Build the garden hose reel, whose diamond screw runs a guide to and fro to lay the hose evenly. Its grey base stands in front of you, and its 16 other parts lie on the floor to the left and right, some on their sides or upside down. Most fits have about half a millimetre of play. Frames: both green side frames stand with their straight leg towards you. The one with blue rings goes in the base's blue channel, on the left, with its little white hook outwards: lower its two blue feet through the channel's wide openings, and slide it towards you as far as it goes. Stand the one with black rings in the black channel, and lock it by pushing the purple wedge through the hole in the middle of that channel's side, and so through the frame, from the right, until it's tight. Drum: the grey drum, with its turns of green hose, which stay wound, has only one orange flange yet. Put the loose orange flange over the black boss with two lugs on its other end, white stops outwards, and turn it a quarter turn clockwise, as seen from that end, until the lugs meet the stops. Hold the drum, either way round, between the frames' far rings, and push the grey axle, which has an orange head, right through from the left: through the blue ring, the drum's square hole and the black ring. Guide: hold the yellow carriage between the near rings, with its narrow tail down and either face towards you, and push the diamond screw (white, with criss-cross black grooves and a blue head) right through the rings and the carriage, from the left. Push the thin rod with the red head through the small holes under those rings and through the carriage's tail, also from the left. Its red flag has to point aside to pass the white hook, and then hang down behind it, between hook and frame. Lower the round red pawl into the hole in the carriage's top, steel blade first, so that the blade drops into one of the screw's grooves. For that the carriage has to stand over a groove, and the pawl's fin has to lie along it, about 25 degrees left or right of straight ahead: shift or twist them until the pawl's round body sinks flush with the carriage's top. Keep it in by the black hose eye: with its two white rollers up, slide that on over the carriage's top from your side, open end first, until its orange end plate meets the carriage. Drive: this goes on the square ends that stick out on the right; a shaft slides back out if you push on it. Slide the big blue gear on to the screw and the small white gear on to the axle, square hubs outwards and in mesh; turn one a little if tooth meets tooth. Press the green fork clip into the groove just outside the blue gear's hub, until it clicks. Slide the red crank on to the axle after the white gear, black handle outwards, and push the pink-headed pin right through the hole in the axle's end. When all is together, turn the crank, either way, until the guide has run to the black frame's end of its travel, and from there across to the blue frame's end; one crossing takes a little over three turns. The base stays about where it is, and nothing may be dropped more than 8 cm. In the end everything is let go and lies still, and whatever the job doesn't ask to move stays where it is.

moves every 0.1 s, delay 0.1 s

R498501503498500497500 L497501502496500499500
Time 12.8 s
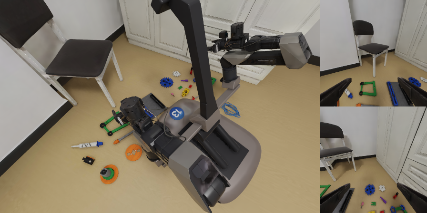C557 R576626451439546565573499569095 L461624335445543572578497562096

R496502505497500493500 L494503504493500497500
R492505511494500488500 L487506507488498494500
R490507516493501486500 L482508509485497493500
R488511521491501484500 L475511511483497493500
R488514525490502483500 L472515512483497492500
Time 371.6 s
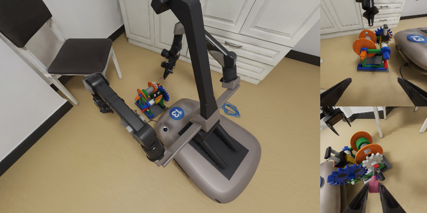C557 R508703451459582461486537592019 L445705381551571549569500428095

R496504501490515497490
R496503501490515497490
R496503501489514497490
R497503500489514496490
R497504501489514496490
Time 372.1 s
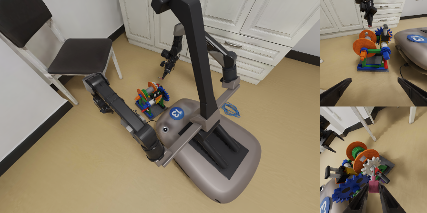C557 R505703451453578458510552585019 L445705381551571549569500428095

R496503500488514497490
R499503501493508498490
R502504502498502499490
R502503502
R501502502
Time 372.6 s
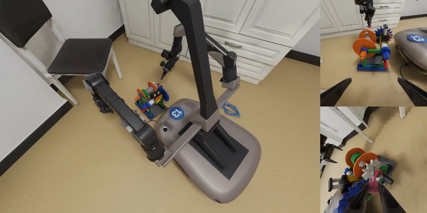C557 R504703450450574456522560577019 L445705381551571549569500428095

R502503501
R502503501
R502502501
hold
hold
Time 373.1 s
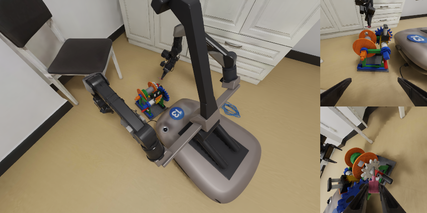C557 R504704451450575456522560577019 L445705381551571549569500428095

hold
R498500499495506498490
R496499499490512497490
R495500499488513496490
R495500500488512496490
R496500499487512496490
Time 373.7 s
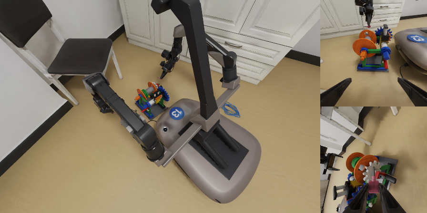C557 R503703450447570453538570561019 L445705381551571549569500428095

R495499500488513496490
R496499500488512496490
R496499499487511496490
R497500499486511495490
R497500499486511495490
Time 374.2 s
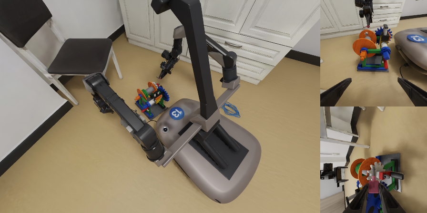C557 R500702449441562448556578530019 L445705381551571549569500428095

R496499500486511495490
R496498500486511495490
R496498500486510495490
R497498500486510495490
R497499500486510495490
